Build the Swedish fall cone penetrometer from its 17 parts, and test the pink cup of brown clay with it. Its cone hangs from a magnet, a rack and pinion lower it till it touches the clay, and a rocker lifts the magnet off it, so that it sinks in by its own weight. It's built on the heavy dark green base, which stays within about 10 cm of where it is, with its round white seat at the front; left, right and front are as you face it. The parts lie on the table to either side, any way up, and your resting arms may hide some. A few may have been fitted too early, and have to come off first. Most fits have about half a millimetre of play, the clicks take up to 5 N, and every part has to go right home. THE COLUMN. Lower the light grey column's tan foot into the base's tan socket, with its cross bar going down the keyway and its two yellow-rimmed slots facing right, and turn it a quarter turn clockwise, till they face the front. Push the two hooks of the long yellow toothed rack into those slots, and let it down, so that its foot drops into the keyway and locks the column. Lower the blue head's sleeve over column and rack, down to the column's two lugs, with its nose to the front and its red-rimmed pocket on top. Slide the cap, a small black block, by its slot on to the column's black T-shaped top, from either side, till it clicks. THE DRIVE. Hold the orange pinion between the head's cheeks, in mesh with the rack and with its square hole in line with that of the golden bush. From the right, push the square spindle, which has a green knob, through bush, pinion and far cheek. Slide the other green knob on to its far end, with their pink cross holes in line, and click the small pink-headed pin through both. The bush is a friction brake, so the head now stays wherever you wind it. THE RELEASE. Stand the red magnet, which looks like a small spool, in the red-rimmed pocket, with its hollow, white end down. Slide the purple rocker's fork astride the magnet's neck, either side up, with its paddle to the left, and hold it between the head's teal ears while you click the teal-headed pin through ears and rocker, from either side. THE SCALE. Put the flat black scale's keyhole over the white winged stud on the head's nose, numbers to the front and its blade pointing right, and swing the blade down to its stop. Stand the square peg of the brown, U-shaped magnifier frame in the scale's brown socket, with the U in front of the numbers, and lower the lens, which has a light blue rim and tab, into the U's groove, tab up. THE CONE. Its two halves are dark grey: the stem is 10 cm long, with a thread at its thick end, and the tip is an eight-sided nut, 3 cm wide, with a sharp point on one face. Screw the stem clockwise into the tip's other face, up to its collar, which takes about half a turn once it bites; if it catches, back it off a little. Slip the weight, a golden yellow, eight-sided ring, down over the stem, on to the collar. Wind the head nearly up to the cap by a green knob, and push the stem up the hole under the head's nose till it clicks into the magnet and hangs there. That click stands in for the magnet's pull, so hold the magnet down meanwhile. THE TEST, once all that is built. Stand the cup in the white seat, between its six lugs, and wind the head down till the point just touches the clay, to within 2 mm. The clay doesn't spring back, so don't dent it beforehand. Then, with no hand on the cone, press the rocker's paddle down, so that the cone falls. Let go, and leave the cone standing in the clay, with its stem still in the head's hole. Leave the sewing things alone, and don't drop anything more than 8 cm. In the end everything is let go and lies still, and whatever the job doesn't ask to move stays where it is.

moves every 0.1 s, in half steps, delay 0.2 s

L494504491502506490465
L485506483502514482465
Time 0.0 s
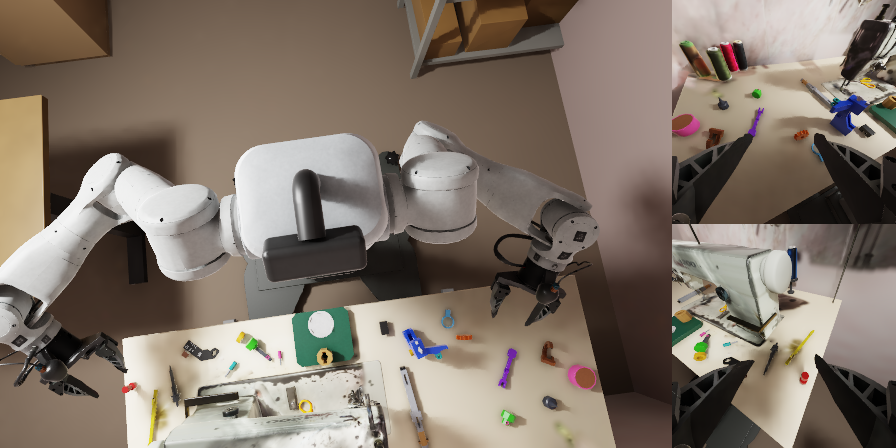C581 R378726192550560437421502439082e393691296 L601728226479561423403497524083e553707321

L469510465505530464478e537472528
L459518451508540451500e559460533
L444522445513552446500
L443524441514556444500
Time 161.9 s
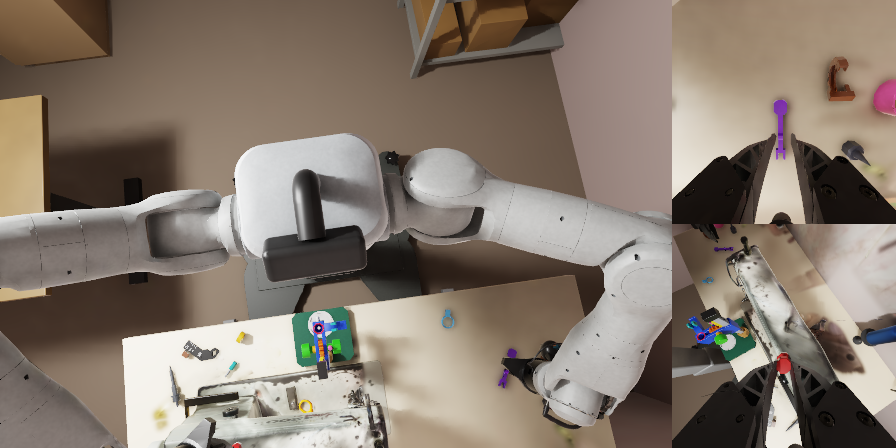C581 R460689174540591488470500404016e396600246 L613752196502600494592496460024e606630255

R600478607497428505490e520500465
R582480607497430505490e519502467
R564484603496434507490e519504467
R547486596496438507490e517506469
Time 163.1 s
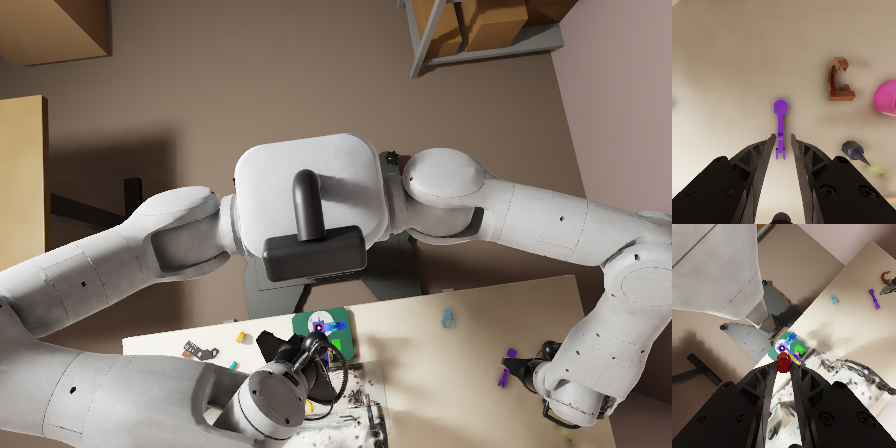C581 R492679223519596521577498436016e405601230 L613752196502600494592496460024e606630255

hold
hold
hold
hold
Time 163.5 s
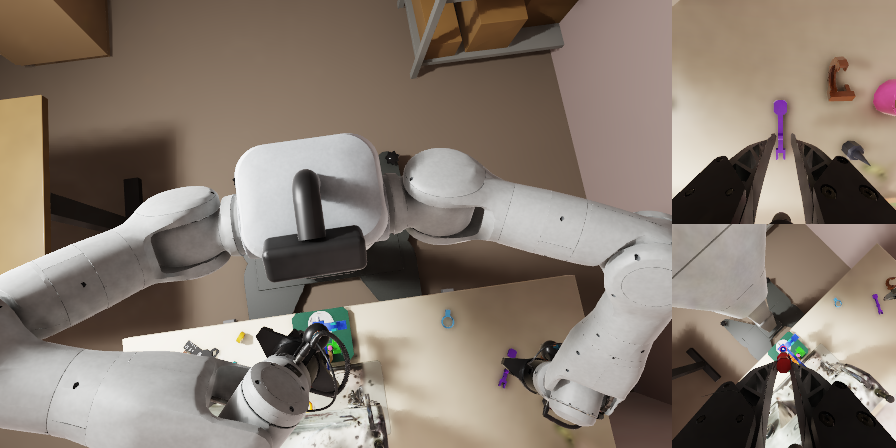C581 R492679225517596520580498440016e405602229 L613752196502600494592496460024e606630255

R500514500
R500528500
R498558502
R498580502
R495598505
R497606505
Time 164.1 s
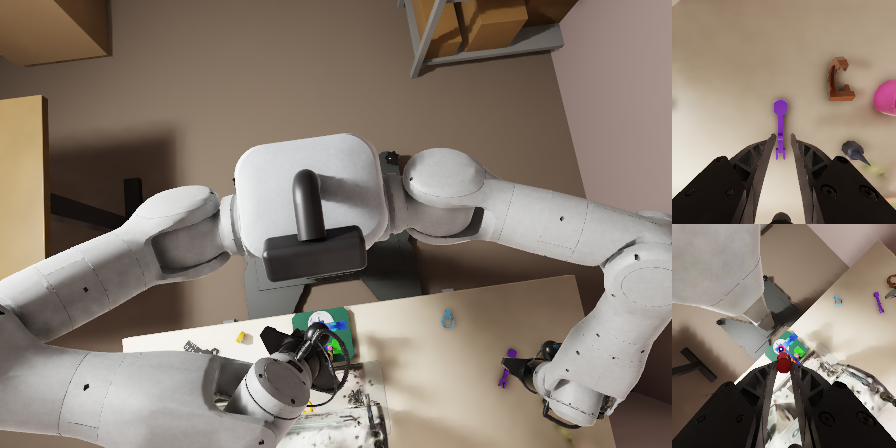C581 R493686224519596519580496441016e406604227 L613752196502600494592496460024e606630255

R494602507
R494598507
R495578505
R495562505
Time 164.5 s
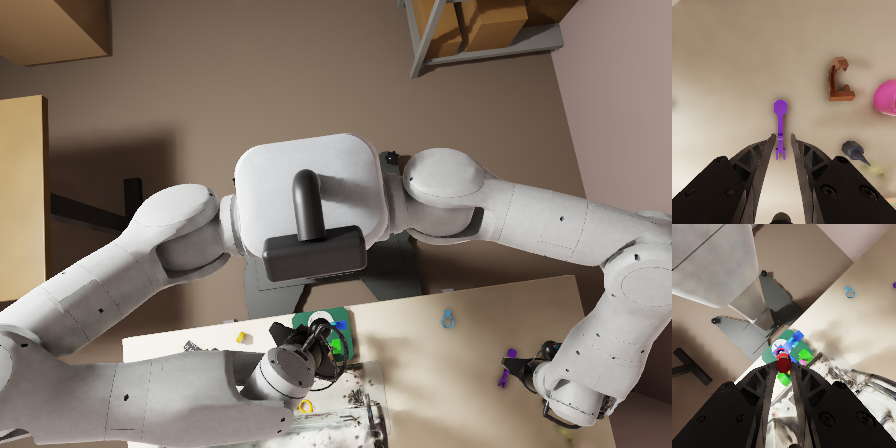C581 R493706224519597519580496441016e409608219 L613752196502600494592496460024e606630255

R497540504
R496524501
R498510498
hold
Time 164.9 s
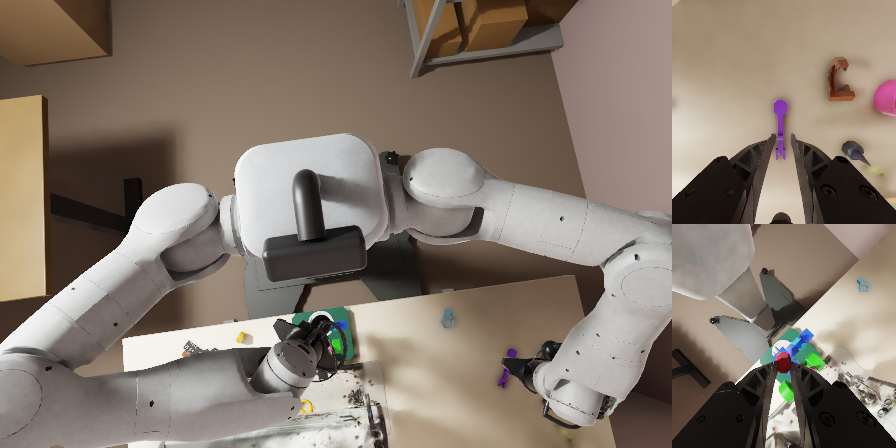C581 R493717225518596520580497441016e413612214 L613752196502600494592496460024e606630255

hold
hold
R499504496500500502490
R499508496497500504490
R497508495495500503490
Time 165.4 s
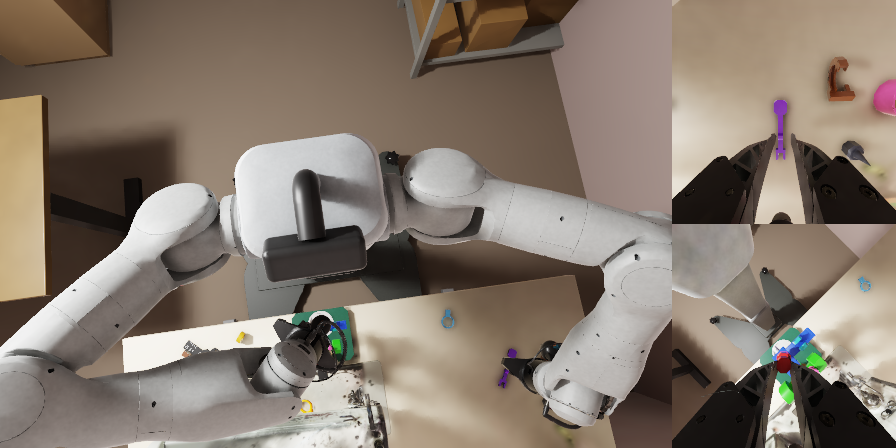C581 R493718224517596520580498441016e413613213 L613752196502600494592496460024e606630255

R498506498
R498506502
R498508502
R498510502
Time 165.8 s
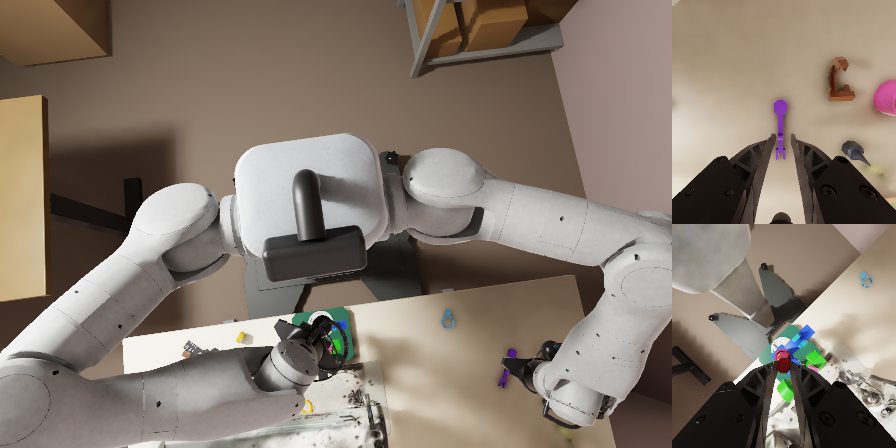C581 R493719223516597518580497441016e414613213 L613752196502600494592496460024e606630255

R498506502
hold
hold
hold
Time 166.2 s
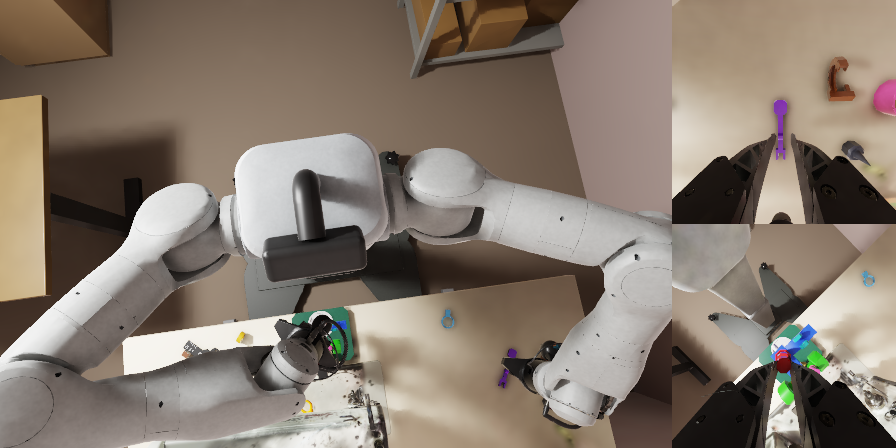C581 R492721224516597518580497441016e415613212 L613752196502600494592496460024e606630255

R498500500499500504490
hold
R502500500497500504490
R500500500497500505490
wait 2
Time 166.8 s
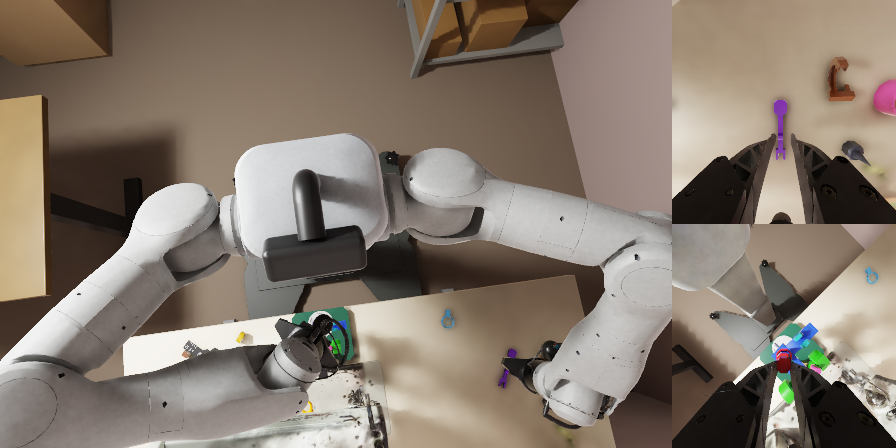C581 R492721224514598517580499441016e416613212 L613752196502600494592496460024e606630255

hold
hold
R500500500502500498490
R500500498503500496490
R500500498505502495490
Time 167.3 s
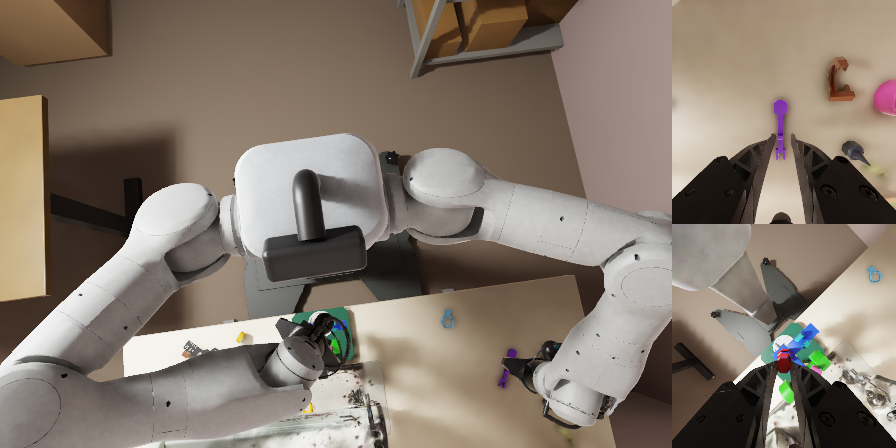C581 R492721224513598516581500441016e417612212 L613752196502600494592496460024e606630255

R500500500505502495490
hold
hold
hold
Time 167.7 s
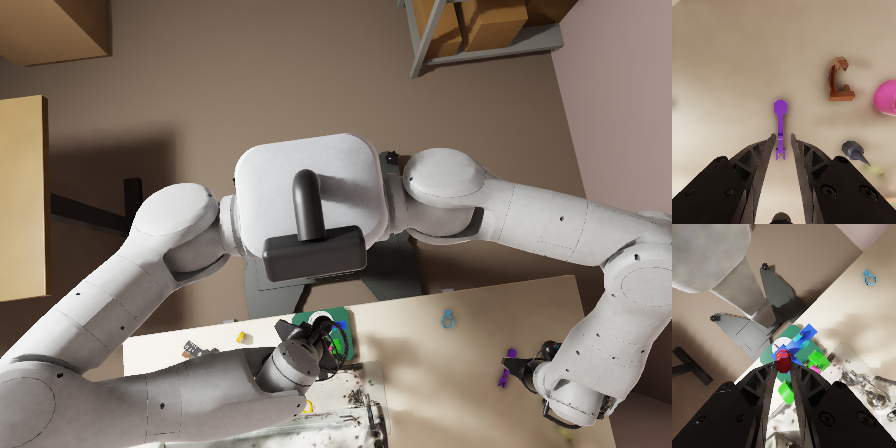C581 R492721224515597519580499440016e415613212 L613752196502600494592496460024e606630255

hold
R500502500498500502490
R500502500495500505490
R502502502495498505490
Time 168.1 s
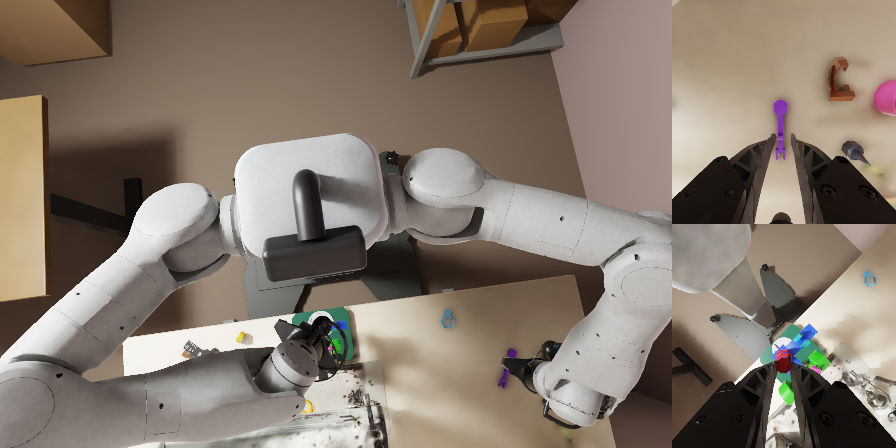C581 R492721223516597519580499440016e415613212 L613752196502600494592496460024e606630255

R502504502
R500506500
R498508502
R498510500
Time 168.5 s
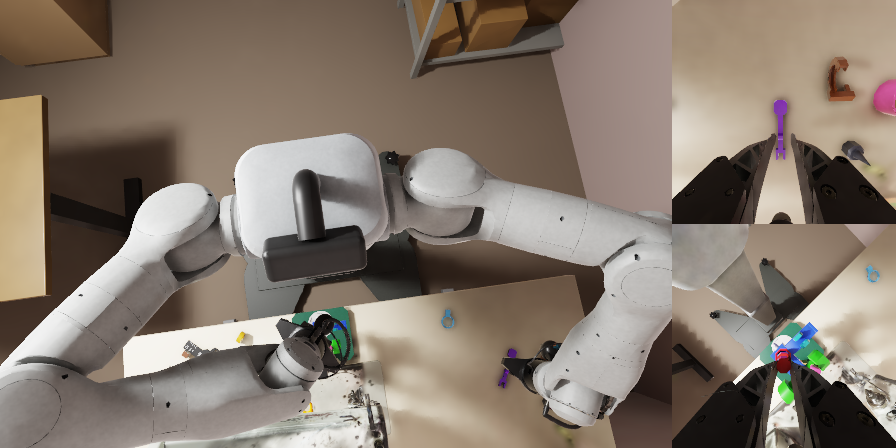C581 R492721223513598516580499440016e417613211 L613752196502600494592496460024e606630255

R498510500
R498508500
R500508498
R500510498
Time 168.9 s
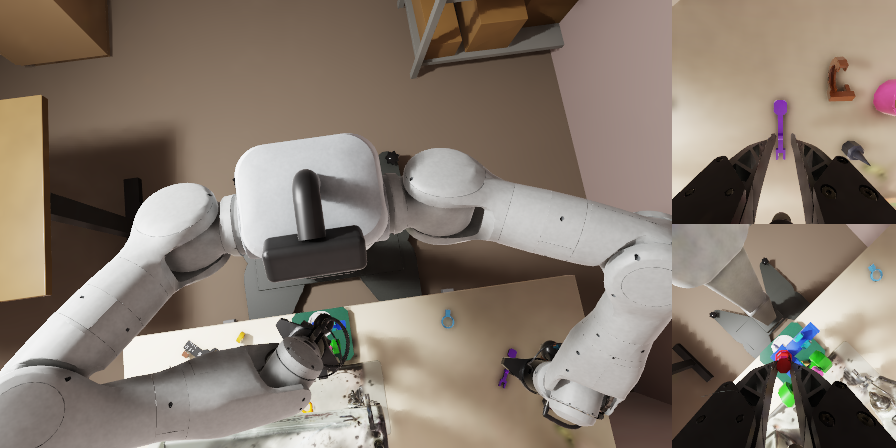C581 R492723223513598516580499441016e417613211 L613752196502600494592496460024e606630255

R500508498
R500506498
R500506498
R498504498
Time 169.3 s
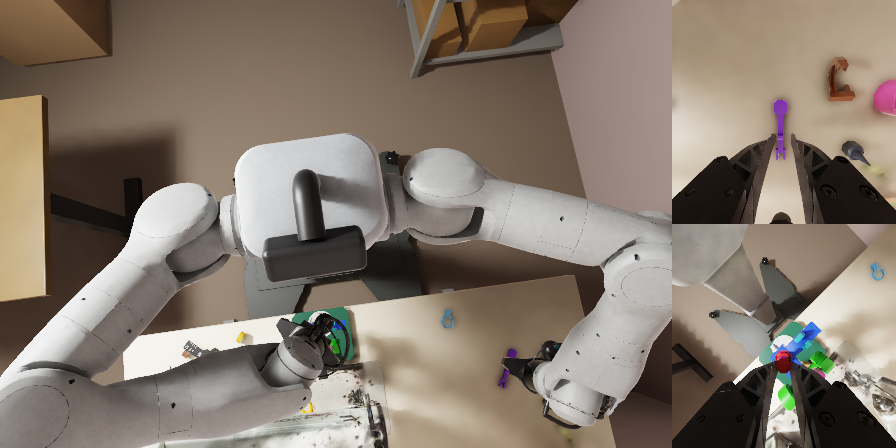C581 R492724223513598517580499441016e418614210 L613752196502600494592496460024e606630255

R498502500
hold
hold
R500500500500500500518 L501504504500500500511
R500500500500500500518 L504508509500500502511
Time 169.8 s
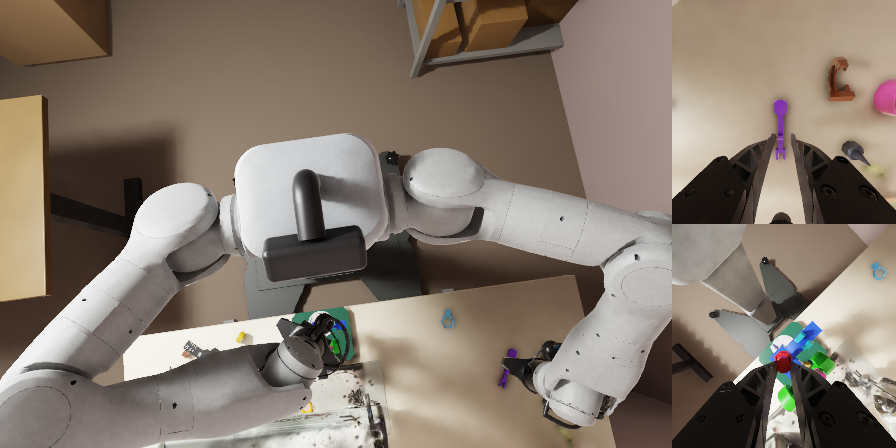C581 R492725223513598517581499441016e418614210 L613752196502600494592496460024e606630255

R500500500500500500514 L507520516502500502507
L508530518502498502500
R498496500 L505536513
R498492498 L503536507
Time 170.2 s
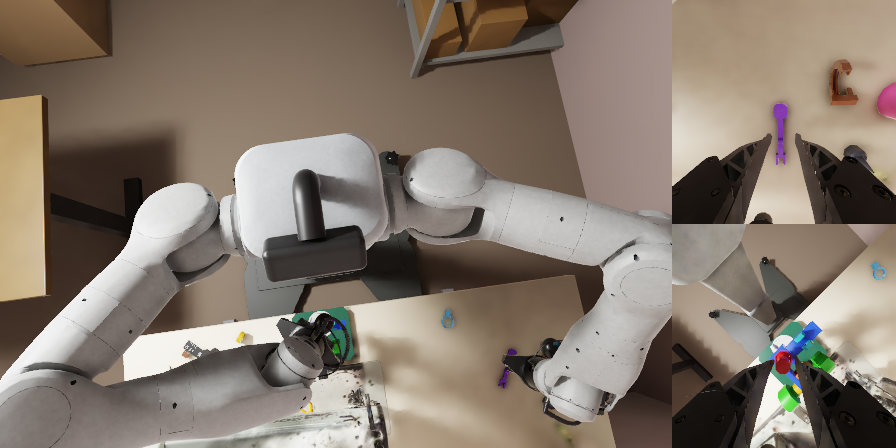C581 R492725223513598516580499441032e418614210 L614754198501600494592497460035e607631255

R496480497 L499530504
R496470497 L500522502
R497460495 L498514498
R497456493 L499508496
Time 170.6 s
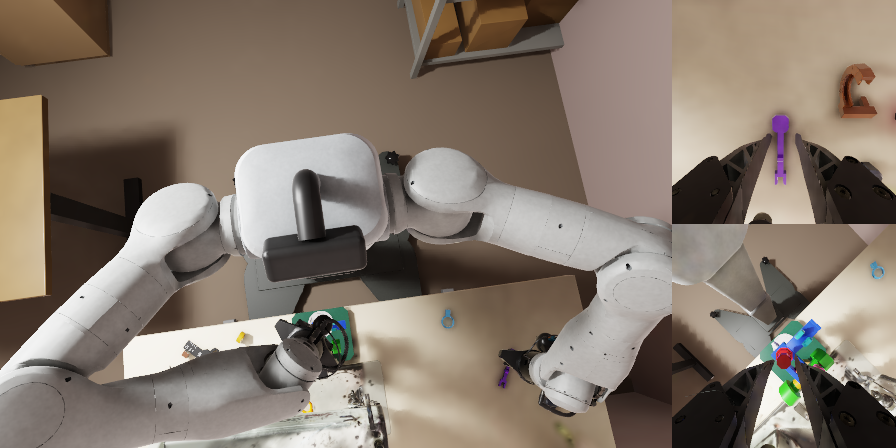C581 R491722223513598516580500440032e417613211 L614760199501600494592497461035e607634254

R499464494 L498502498
R501472494
R500484498
R502494498
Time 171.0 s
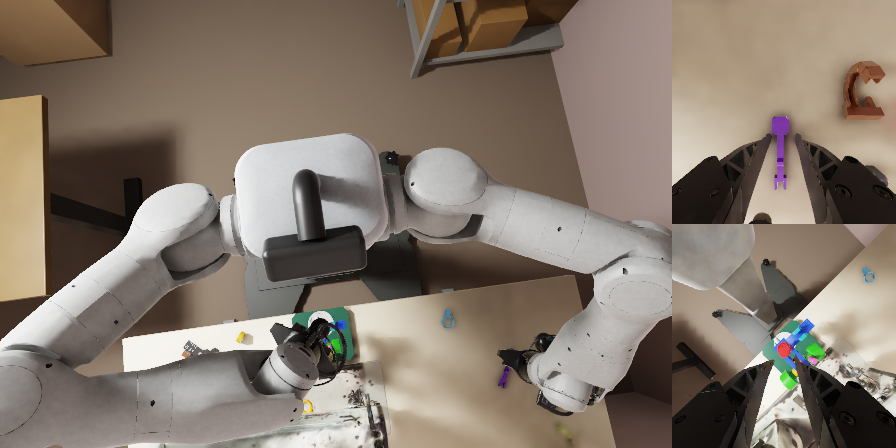C581 R490715222513598517580500441032e414610215 L614762199501600494592497460036e606635253

L498500500500500502464
L498500500500500502464
L502500500500500500478
L502502500500500500494
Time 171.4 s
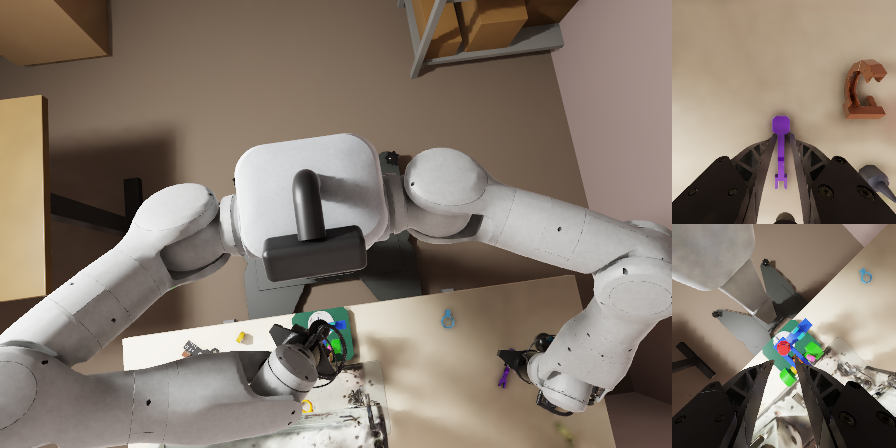C581 R490714221513598516580499441032e413609216 L614762199500600494592497460014e606635253

L502500500500500500494
L502500500500500500494
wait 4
L500494500
L500486500
L498470500
L496458499
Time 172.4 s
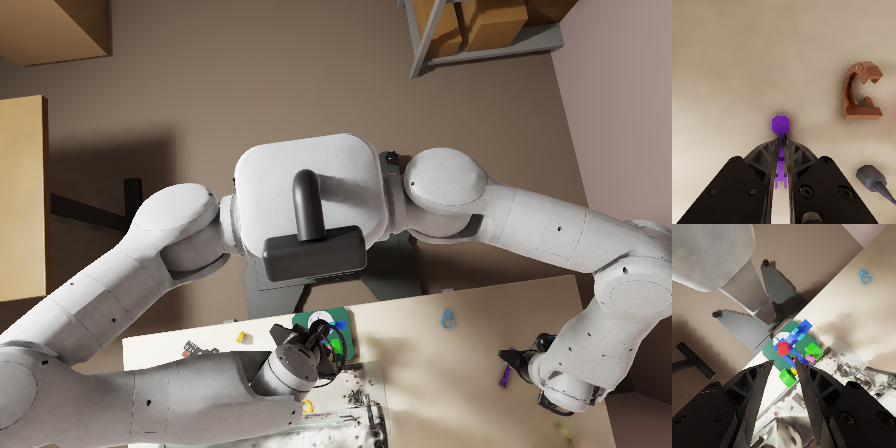C581 R491714222513598516580499441032e413609216 L615761199500600494592497460007e607635253

L497460495
L497466495
L496482497
L496492497
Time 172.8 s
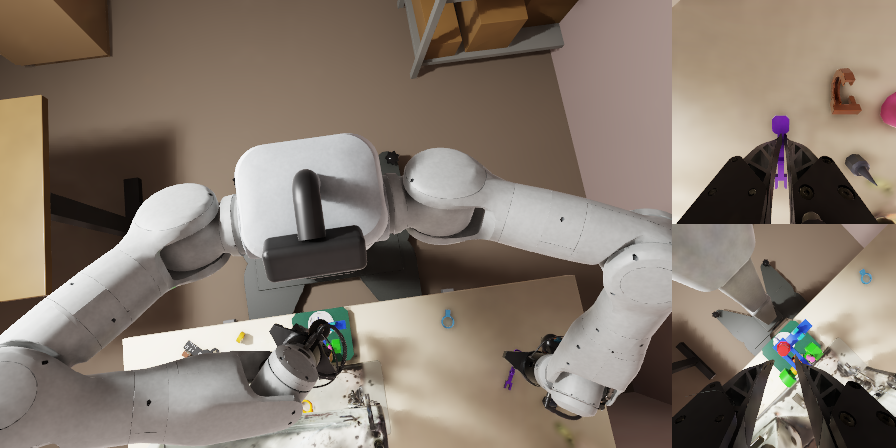C581 R491714222513598516580499441032e413609216 L615755199500600495592497461007e607632256

hold
hold
hold
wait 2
R496500497e500498502
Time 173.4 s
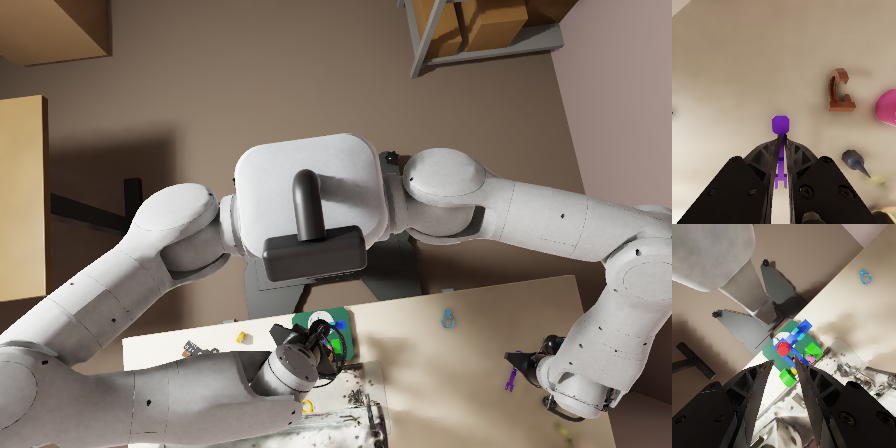C581 R491714222513598516580499441032e413609216 L615753199500600494592497460007e607630258

R488500487497502504500e495496505
R473502474495506505500e489494512
R461504461491508506500e479492520
R447504450488510508500e474490525
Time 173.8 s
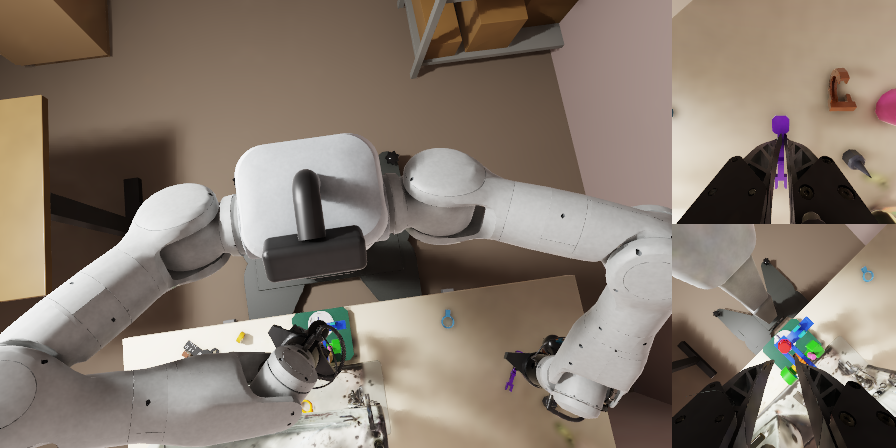C581 R490714221512598516580500441032e413609216 L614753199500600494592497460007e607630258

R434502445488514510500e469490532
R422500443485516511500e463490539
R413500439485516511500e460490545
R404498443485518511500e457494548
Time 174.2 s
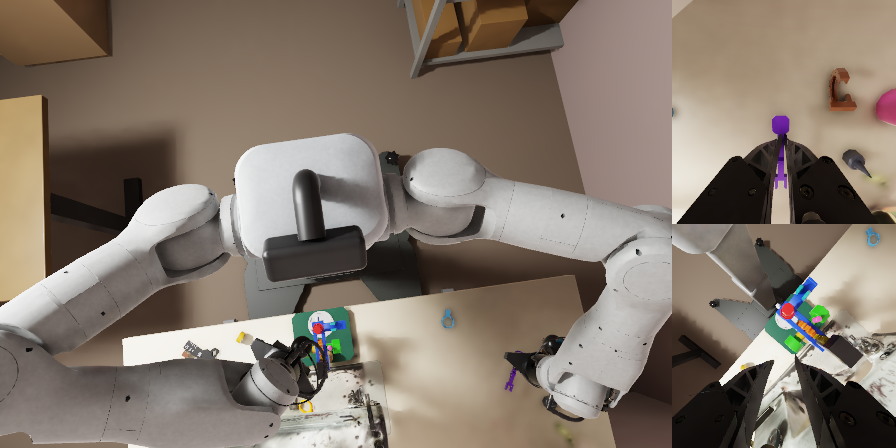C581 R478715210507600507575499434032e407607222 L614753199500600494592497460007e607630258

R395496445485520511500e452498553
R389496452485522511500e451502557
R387500462487522512500e451508559
R389502475490522510500e450516561
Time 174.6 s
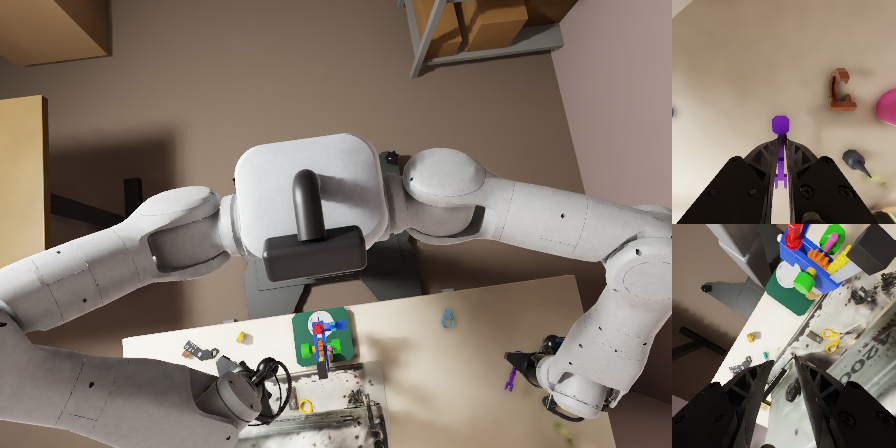C581 R458714198499600495567498425032e398607232 L614753199500600494592497460007e607630258

R393506486490520508500e448524563
R399512493492520507500e450532561
R409520503495518505500e453540558
R420528512497516504500e456548554
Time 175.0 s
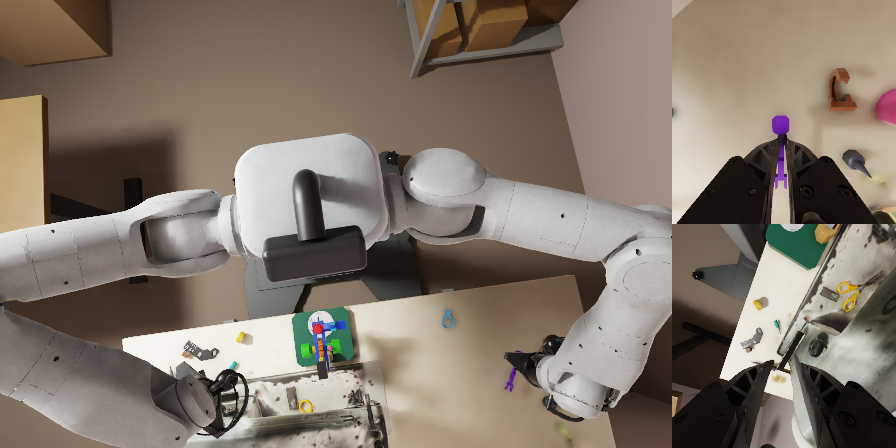C581 R435715193490599488556496417032e388610244 L614753199500600494592497460007e607630258

R435536519500514502500e459554549
R450542522500510500500e463560541
R468546526e468564536
R484550527e472568527
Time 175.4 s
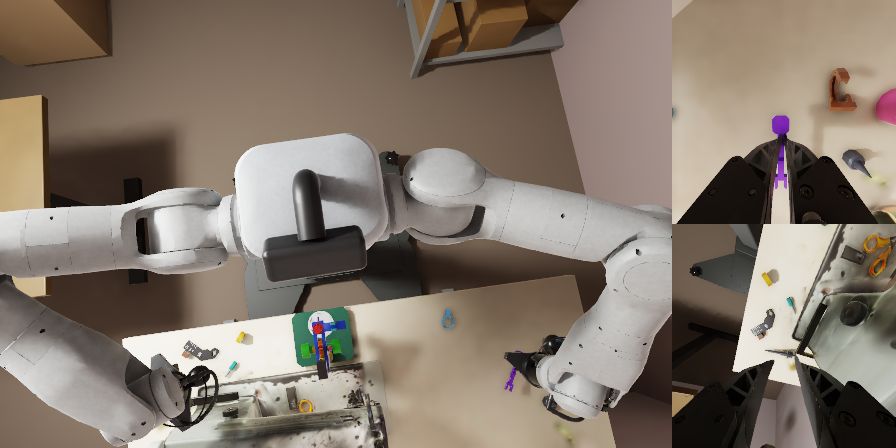C581 R419721195485598488547496412032e380620254 L614753199500600494592497460007e607630258

R499552526502498498500e478572516
R514554523505494497500e483572505
R525552517503490496500e488570498
R532550515502486498500e494568491
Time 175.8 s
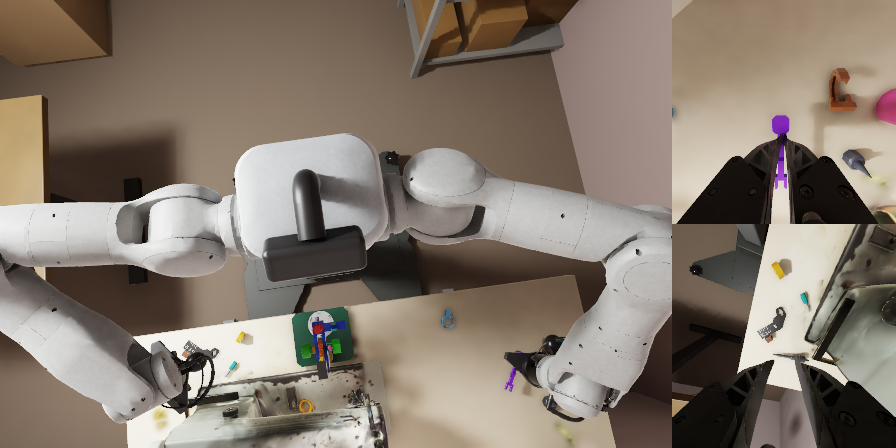C581 R415731199485598489547497412032e375634258 L614753199500600494592497460007e607630258

R540544513502484500500e497564483
R545540509500482500500e501558476
R548534504500480502500e506550473
R547530502499478504500e509546467
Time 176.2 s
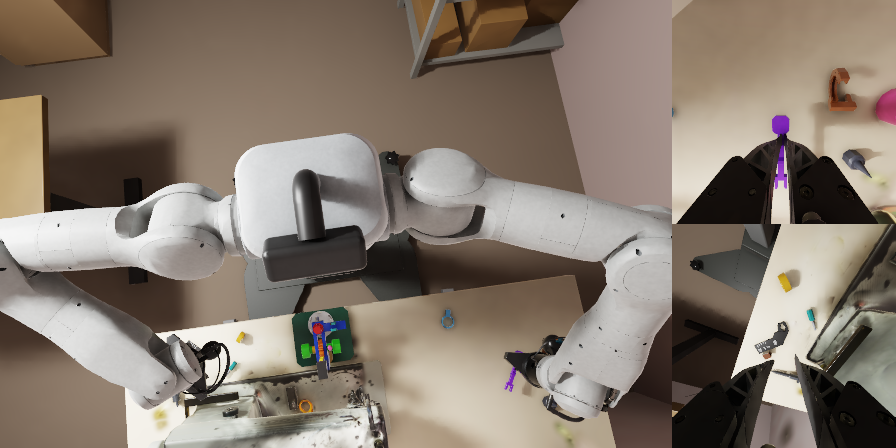C581 R421741202486598488555498417032e373647256 L614753199500600494592497460007e607630258

R547526500497478504500e509538467
R543520499497478504500e511530468
R540516496495478503500e511524468
R536512495495478505500e513518468
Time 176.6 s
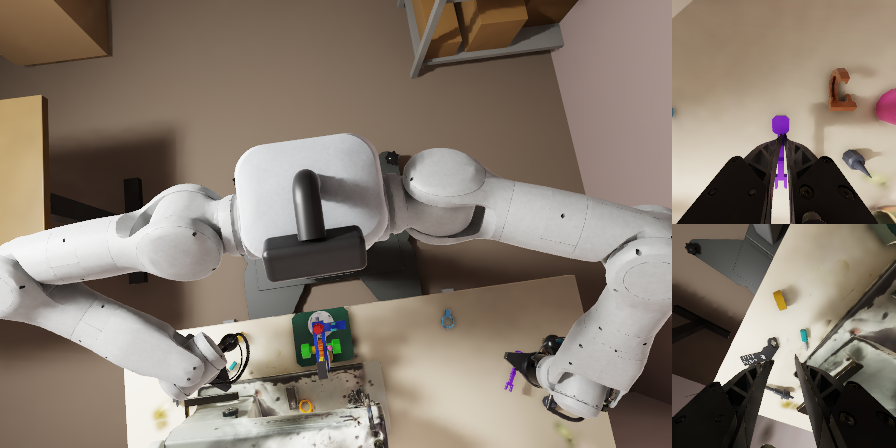C581 R429747202485598485567499426032e375656250 L614753199500600494592497460007e607630258

R531508496495480505500e513516468
R528504494495482505500e512512472
R522504494495486505500e511508476
R517502495497488504500e508506479
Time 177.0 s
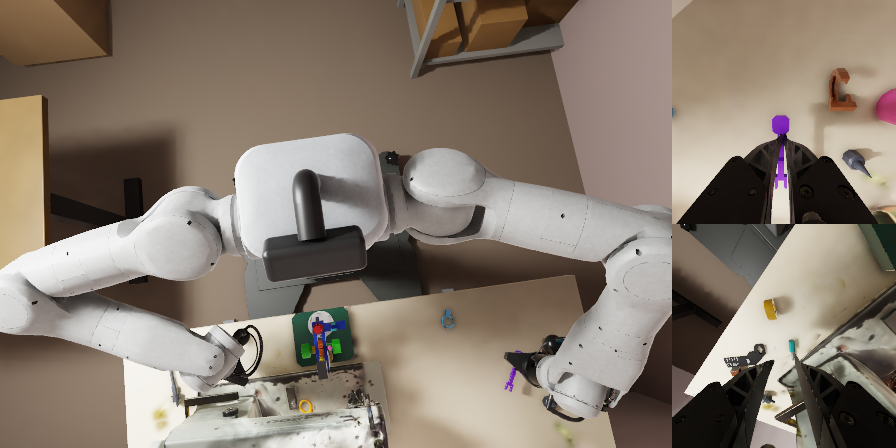C581 R435749201483596479577500436032e377660244 L614753199500600494592497460007e607630258

R513502499497492504500e507504485
R509500498498494502500e504502491
R506500501e501500496
R504498499
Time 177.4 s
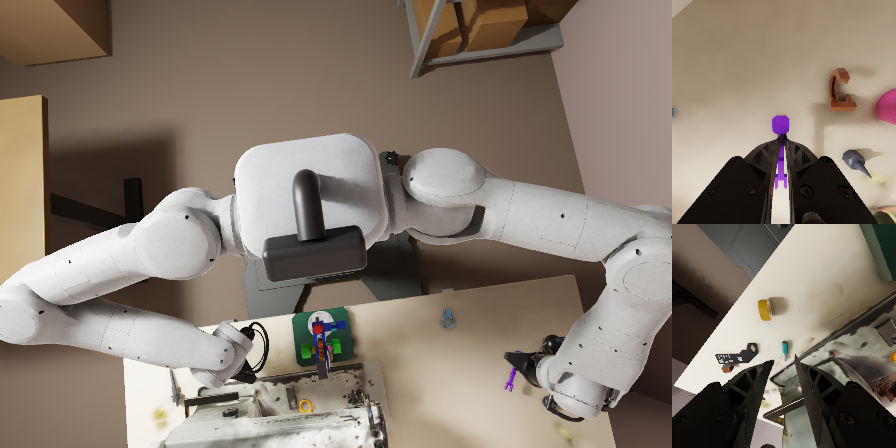C581 R437750200482595476581501441032e379661240 L614753199500600494592497460007e607630258

hold
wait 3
R502504500500500500505
R500506498500500500505
R496510497
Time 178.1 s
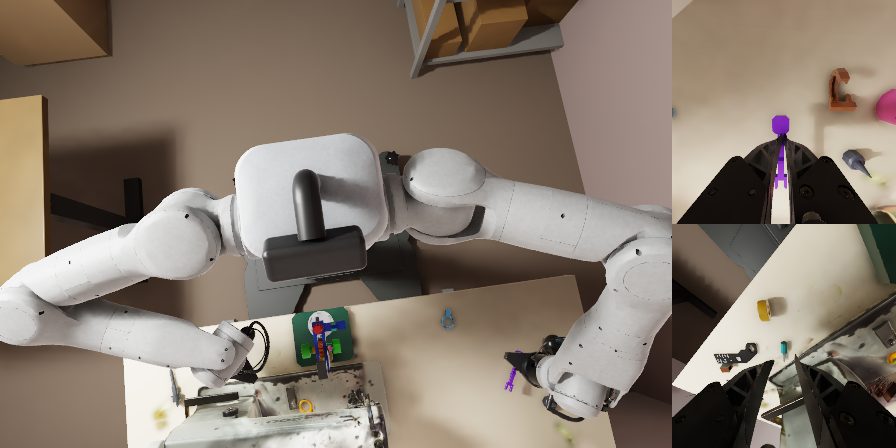C581 R438750200482595476582500442033e379661240 L614753199500600494592497460007e607630258

R496510497
R496510497
R496510497
R496510497
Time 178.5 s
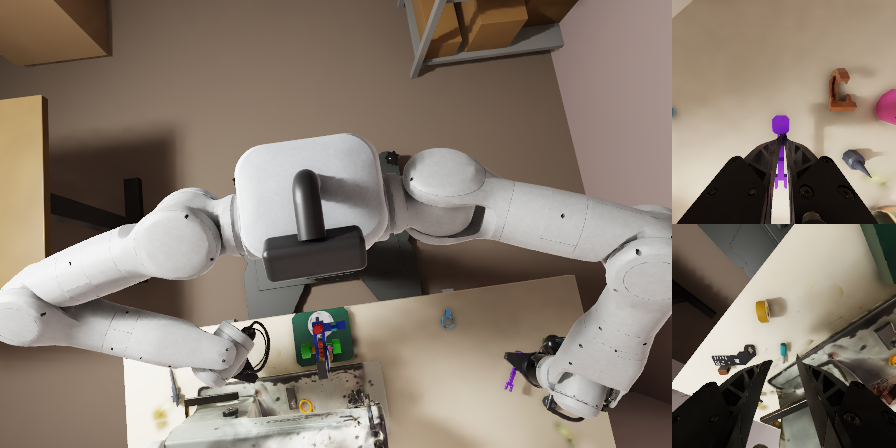C581 R438751199483595476582500443036e379661240 L614753199500600494592497460007e607630258

R498510498
R496510497
R496510497
R496508497
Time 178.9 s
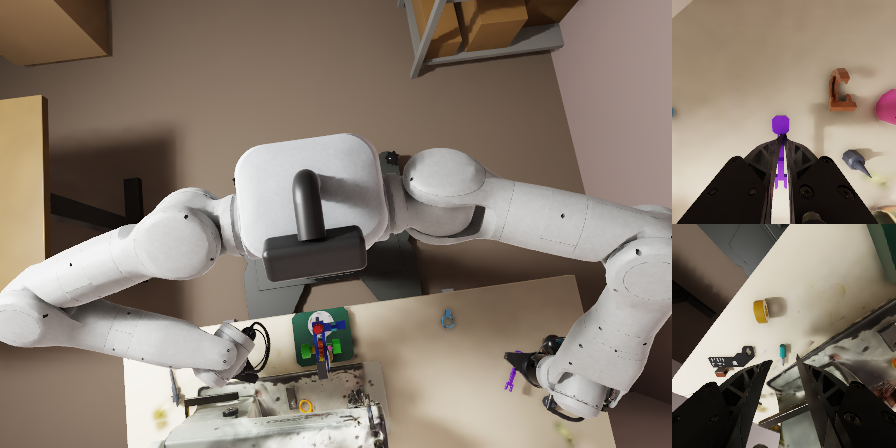C581 R438753199483595476582500443036e379662239 L614753199500600494592497460007e607630258

R498504500
Re501492494
Re501492494
hold
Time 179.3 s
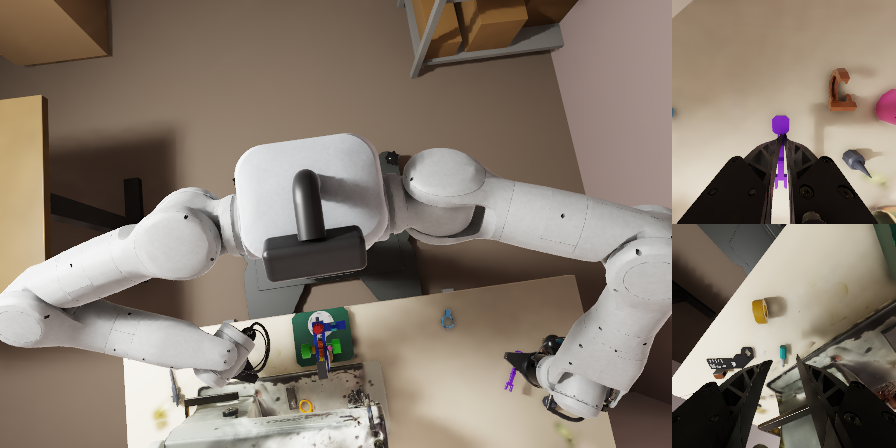C581 R438754199483595476582500442036e379662239 L614753199500600494592497460007e607630258

hold
hold
hold
R498504498
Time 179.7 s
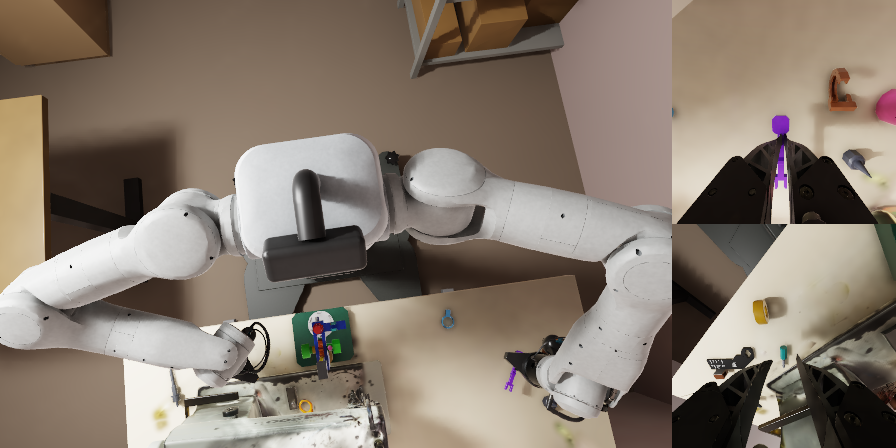C581 R438754199483595476582500442036e380661239 L614753199500600494592497460007e607630258

R497510495502500498500
R495520493
R492528490503502496500
R491532492
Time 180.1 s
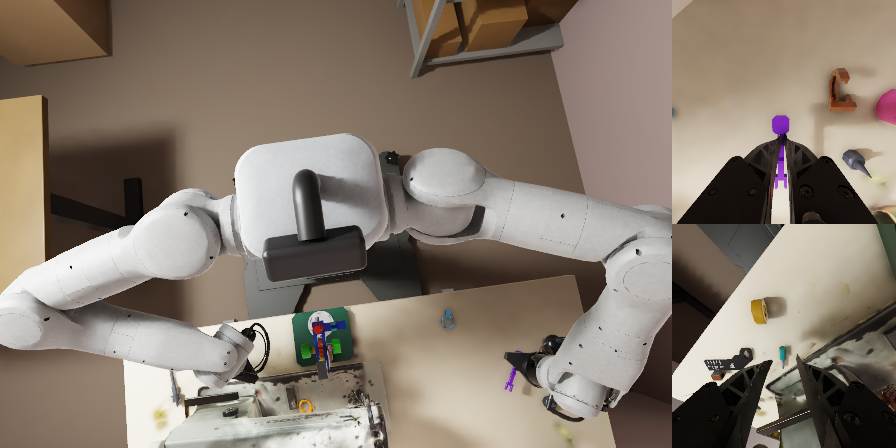C581 R437755198483596476582500443036e380661238 L614753199500600494592497460007e607630258

R489532494
R495526497
R494520499
R496514499
